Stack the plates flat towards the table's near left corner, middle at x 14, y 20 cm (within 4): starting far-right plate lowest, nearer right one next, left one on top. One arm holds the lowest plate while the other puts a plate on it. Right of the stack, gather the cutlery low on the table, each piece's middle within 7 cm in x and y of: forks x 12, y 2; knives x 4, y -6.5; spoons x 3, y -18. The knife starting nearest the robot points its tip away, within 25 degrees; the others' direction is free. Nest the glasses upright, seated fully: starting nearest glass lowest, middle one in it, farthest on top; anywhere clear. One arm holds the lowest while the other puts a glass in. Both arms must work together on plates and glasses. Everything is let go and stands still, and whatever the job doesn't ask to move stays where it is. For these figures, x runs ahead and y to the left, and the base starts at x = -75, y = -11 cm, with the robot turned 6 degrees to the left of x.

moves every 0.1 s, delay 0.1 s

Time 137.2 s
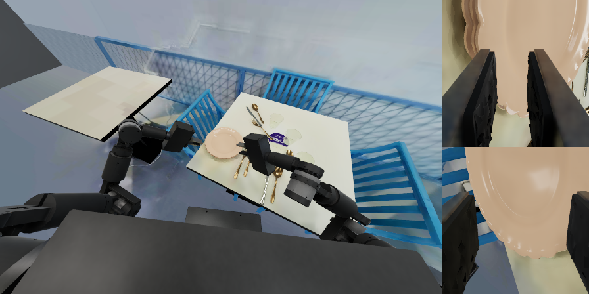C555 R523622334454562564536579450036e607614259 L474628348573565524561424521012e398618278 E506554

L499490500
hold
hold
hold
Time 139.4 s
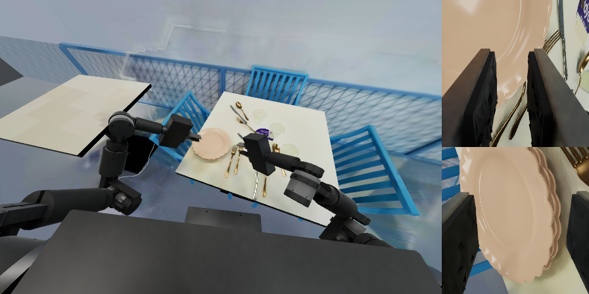C555 R523622334454562564536579450036e607614259 L473622348573564525561423520012e398616281 E506554

B502503479
B502503479
B502503479
B502502479
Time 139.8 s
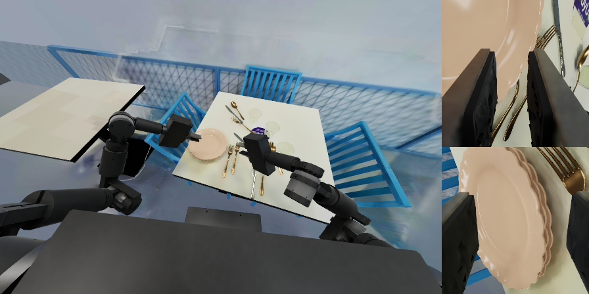C555 R522622334454562563536579450036e607614260 L473622348572564525561423521012e398616281 E506554

B502502479
B502502479
B502503479
B502503479
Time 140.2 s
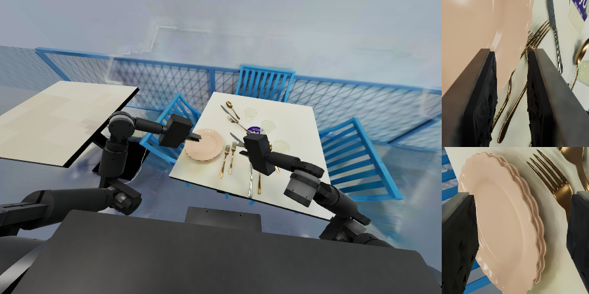C555 R523624336454562564536579450036e607616262 L474624351573564525561423520012e398618284 E506554

B502503479
B502503479
B502502479
B502502479
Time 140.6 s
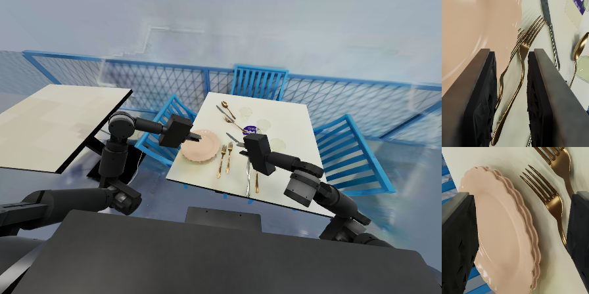C555 R523624336454562564536579450036e607616262 L473624351573564525561423520012e398618284 E506554

B502502479
B502503479
B502503480
B502503479
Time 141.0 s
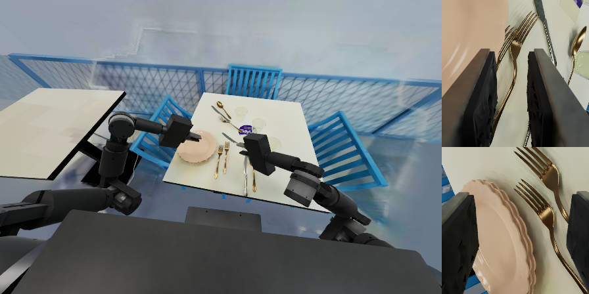C555 R521622333454562564536579450036e605614258 L471622347573564525561423520012e396616281 E506554

B502503480
B502503479
B502503479
B502502479
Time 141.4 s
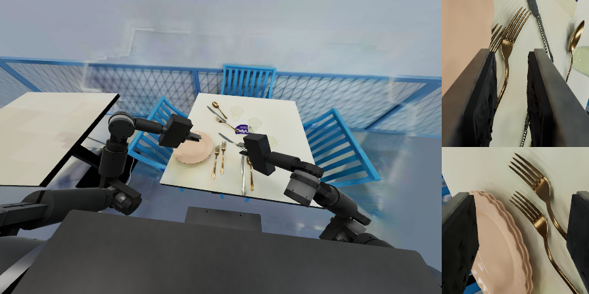C556 R523623332454562564536579450036e607615258 L473623346572564525561423520012e398617279 E506554

B502502479
B502502479
B502503479
B502503479
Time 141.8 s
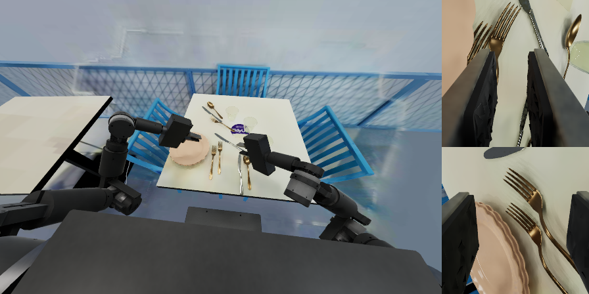C556 R523623332454562564536579450036e607615258 L473623346572564525561423520012e398617279 E506554

B502503479
B502503479
B502503479
B502503479
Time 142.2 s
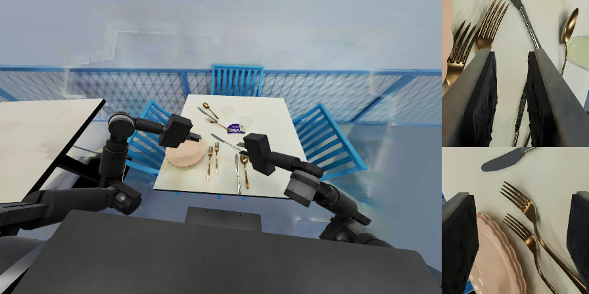C556 R523623332454562564536579450036e607615258 L473623346572564525561423520012e398617279 E506554

B502503479
B501502479
B501502479
B501502479
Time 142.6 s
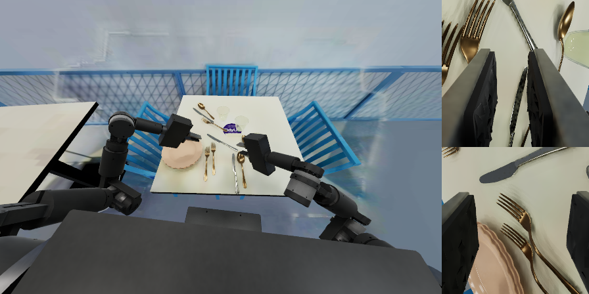C555 R524624335454562563536579450036e608616261 L474624349572564525561423521012e399618282 E506554

B502503479
B502503479
B502503479
B502503479
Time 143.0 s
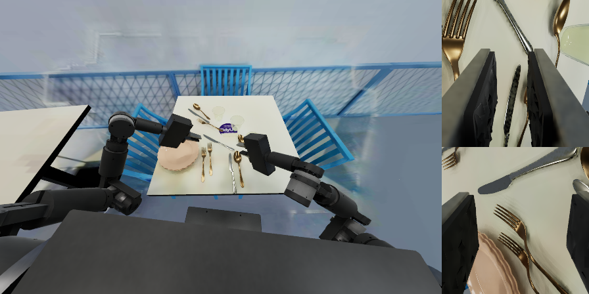C555 R524624335454562563536579450036e608616261 L474624349572564525561423521012e399618282 E506554

B502503479
B502503479
B501503479
B501503479
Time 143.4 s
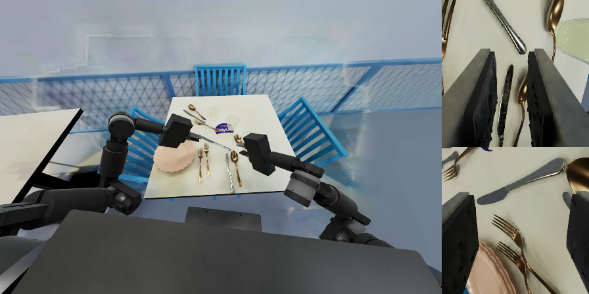C556 R524626334454562564536579450036e608618259 L475626349573564524561423520012e399620283 E506554

B501503479
B502503479
B502503479
B502502479
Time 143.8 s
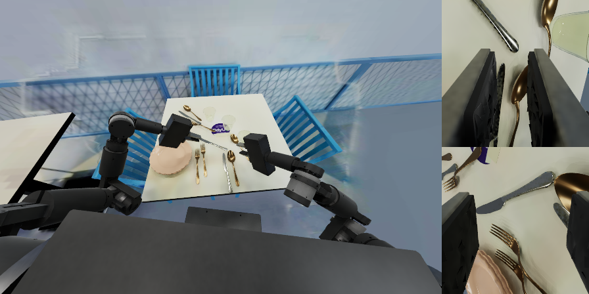C556 R524626334454562564536579450036e608618259 L475626349573564524561423520012e399620283 E506554

B502502479
B502503479
B501503479
B501503479
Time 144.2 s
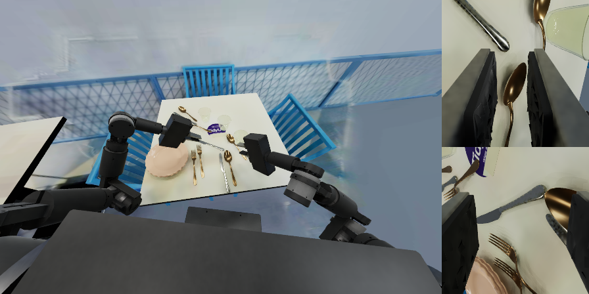C556 R522623335455562564536579450036e605615260 L472622350573564524561423520012e397617284 E506554

B501503479
B502503479
B502503479
B502503479
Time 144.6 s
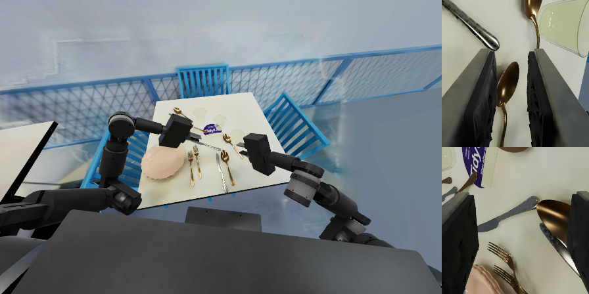C556 R522623335455562564536579450036e605615260 L472622350573564524561423520012e397617284 E506554

B501503479
B501503479
B501503479
B502503479
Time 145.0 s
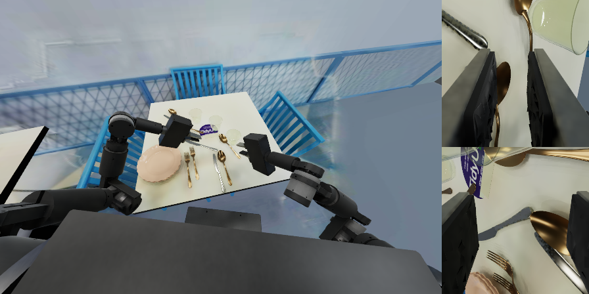C556 R522623335455562564536579450036e605615260 L472622350573564524561423520012e397617284 E506554

B502503479
B502503479
B501502479
B501502479
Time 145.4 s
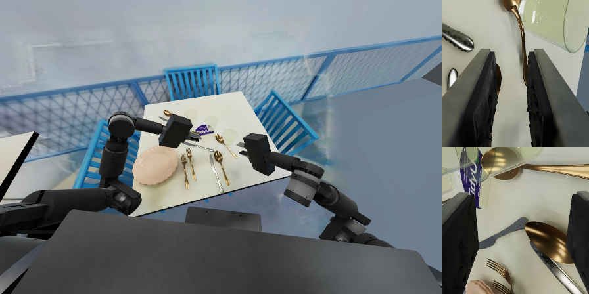C555 R525620336454562564536579450036e609612262 L475619351573564525561423520012e400614284 E506554

B501503479
B501503479
B502503480
B502503480
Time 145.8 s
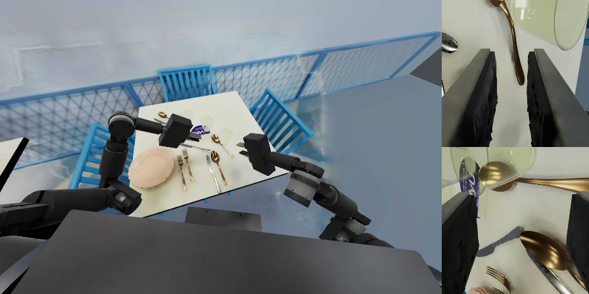C555 R525620336454562564536579450036e609612262 L475619351573564525561423520012e400614284 E506554

B502503479
B501503479
B501503479
B501503479
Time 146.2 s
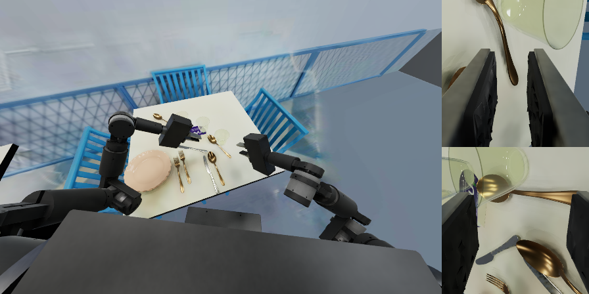C556 R526625329454562564536579450036e610617254 L476625343573564525561423520012e401619276 E506554

B501503479
B501503479
B501503479
B501503479
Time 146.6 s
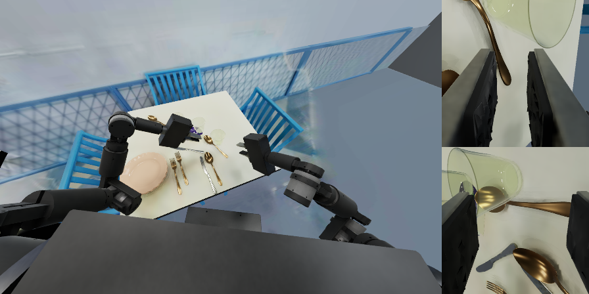C556 R526625329454562564536579450036e610617254 L476625343573564525561423520012e401619276 E506554

B501503479
B501503479
B502503479
B502503479
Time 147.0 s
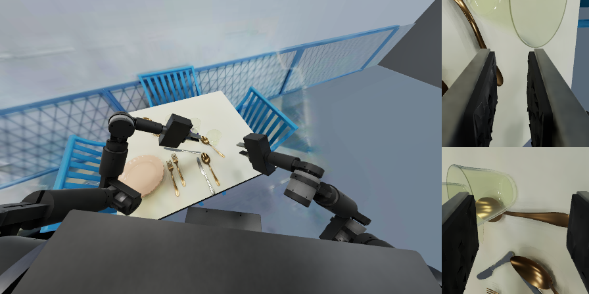C555 R524624331454562564536579450036e609616257 L474624345573564525561423520012e400618278 E506554

B502503479
B501503479
B501503479
B501503479
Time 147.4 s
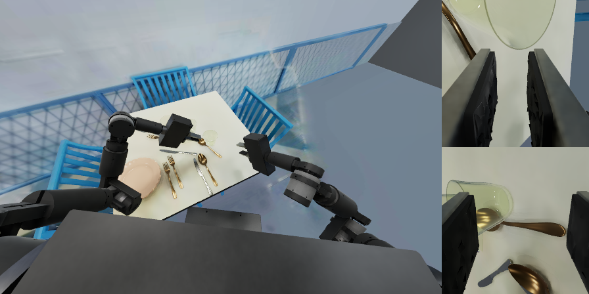C555 R525624331454562564536579450036e609616256 L475624345573564525561423520012e400618279 E506554

B501503479
B501502485
B500502491
B500501495
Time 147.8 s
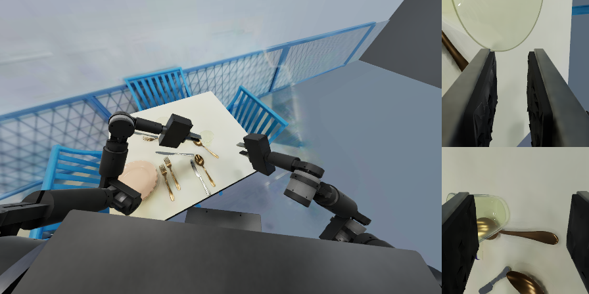C556 R521624328454562564536579450036e605616253 L471624343573564524561423520012e396618276 E506554

hold
hold
hold
hold
L500485501500500500519
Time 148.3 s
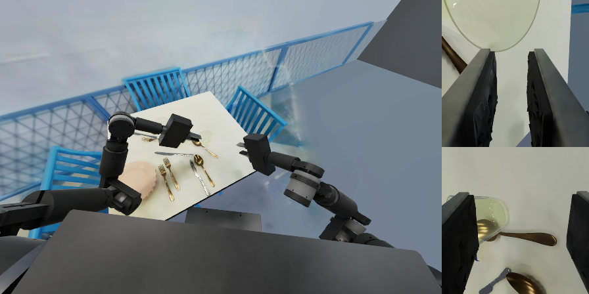C555 R526622335454562563536579450036e610614261 L476622349572564525561423521012e401616282 E506554

L501470500500500500519
L501478501501500500506
L500493501
hold
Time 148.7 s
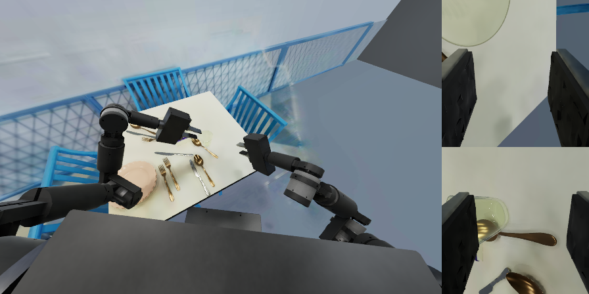C555 R526622335454562563536579450036e610614261 L476614349572564526561423520031e402613286 E506554

hold
L500502501498499501500e499497504
L500508507494498506500e496488515
L496515516489495512500e493475528
L486518524486491517500e490463536
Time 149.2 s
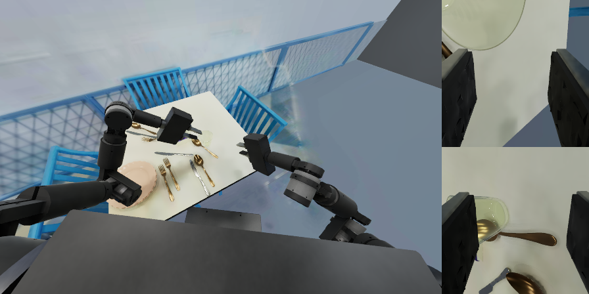C555 R526622335454562563536579450036e610614261 L476618351568570523564429528031e400609290 E506554

L472519532486486520500e488454538
L457515538488480522500e486448536
L444507540490476522500e487446531
L440499537493475520500e489449524
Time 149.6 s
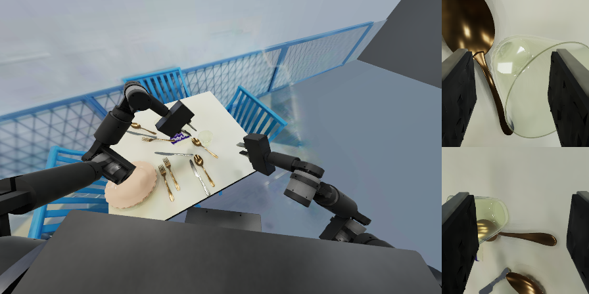C555 R526622335454562563536579450036e610614261 L462626364539590519570458557031e396591305 E506554

L447493530496478516500e492458517
L465493518498486509500e495474509
L486496507499495503500e498490503
L498498501
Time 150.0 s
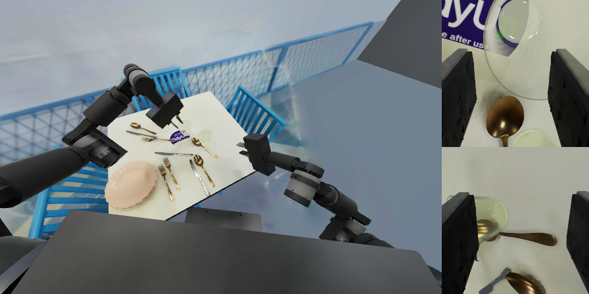C555 R526622335454562563536579450036e610614261 L444624375516597520559474576031e393577311 E506554

hold
hold
hold
R500484500500500500540
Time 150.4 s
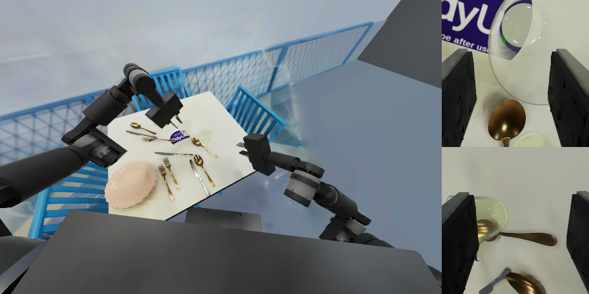C555 R526622335454562563536579450036e610614261 L443624375516597520559475577031e393576312 E506554

R500469500500500500540
R499478501501500501528
R499494500501500501510
hold
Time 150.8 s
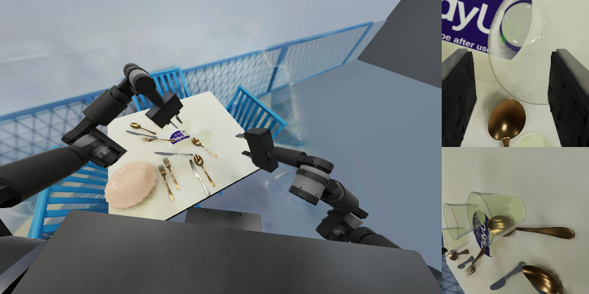C555 R526614335453561564536579451084e608611265 L443624375516597520559475577031e393576312 E506554

hold
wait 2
R499500501499501501500e498499502
R496501503497503503500e496498503
R492503505494505506500e494497504
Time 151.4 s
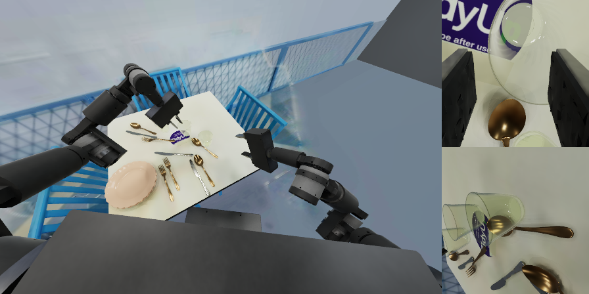C555 R526615335453562564534579449086e608612265 L443624375516597520559475577031e393576312 E506554

R488504507492508509500e491497505
R484506509489510512500e489497506
R482507510487512514500e487496507
R480508510486514515500e486495507
